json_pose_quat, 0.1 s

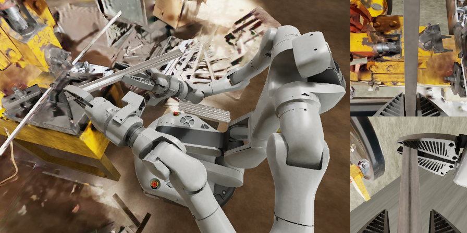R 494 100 268, 50 52 69, -72 70 0, 56. L 609 204 261, 93 -36 0, 0 0 -100, 14. Camera 236 479 656, 14 -55 -82, -97 -24 0
{"right": {"position": [0.494, 0.100, 0.268], "rotation": [0.846, -0.156, 0.363, 0.357], "gripper": 0.056}, "left": {"position": [0.609, 0.204, 0.261], "rotation": [0.402, -0.400, 0.583, -0.581], "gripper": 0.014}}

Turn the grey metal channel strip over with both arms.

{"right": {"position": [0.495, 0.104, 0.268], "rotation": [0.845, -0.156, 0.367, 0.357], "gripper": 0.045}, "left": {"rotation": [0.403, -0.400, 0.583, -0.581], "gripper": 0.000}}
